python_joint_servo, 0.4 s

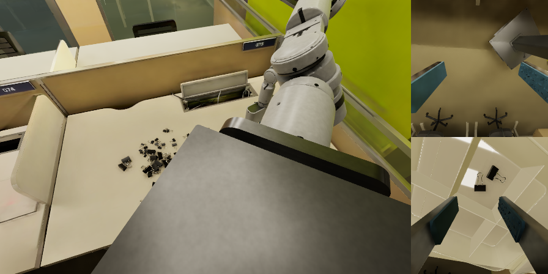R joints -37 3 -33 -81 110 22 10, 100 -721 95, 0 0 -100, -49 -87 0, 52. L joints -142 -67 123 -107 -64 131 -15, 414 411 400, -4 -5 -100, -66 -74 6, 94. Torso joints 425. Base. Head -63 52. Camera 28 -58 861, 29 -53 -80, -89 -46 -2
right.servo_j([-0.644, 0.052, -0.574, -1.408, 1.918, 0.376, 0.178])
right.gripper.move(0.052)
left.servo_j([-2.486, -1.163, 2.154, -1.875, -1.115, 2.288, -0.269])
left.gripper.move(0.094)
torso.move(0.425)
base.move(0.000, 0.000, 0.000)
head.move(-1.099, 0.907)

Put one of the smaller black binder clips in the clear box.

right.servo_j([-0.576, -0.020, -0.541, -1.468, 1.813, 0.465, 0.232])
right.gripper.move(0.051)
